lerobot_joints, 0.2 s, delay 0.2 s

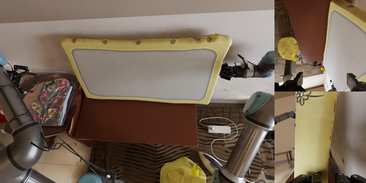R joints 68 -38 57 -19 -23 12, 703 -279 692, 0 100 0, 98 0 -21, 24. L joints 128 -69 48 -42 -132 -216, 435 686 975, 15 -73 -66, 97 0 22, 87. Camera 19 20 1687, 46 16 -87, 9 -99 -13
{"right_j1.pos": 67.7, "right_j2.pos": -37.6, "right_j3.pos": 57.1, "right_j4.pos": -19.1, "right_j5.pos": -22.6, "right_j6.pos": 11.8, "right_grip.pos": 27, "left_j1.pos": 128.1, "left_j2.pos": -68.8, "left_j3.pos": 48.0, "left_j4.pos": -42.3, "left_j5.pos": -132.0, "left_j6.pos": -215.6, "left_grip.pos": 99}

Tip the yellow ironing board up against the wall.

{"right_j1.pos": 68.0, "right_j2.pos": -36.3, "right_j3.pos": 54.9, "right_j4.pos": -18.3, "right_j5.pos": -22.3, "right_j6.pos": 13.5, "right_grip.pos": 0, "left_j1.pos": 128.1, "left_j2.pos": -68.8, "left_j3.pos": 48.0, "left_j4.pos": -42.3, "left_j5.pos": -132.0, "left_j6.pos": -215.6, "left_grip.pos": 100}
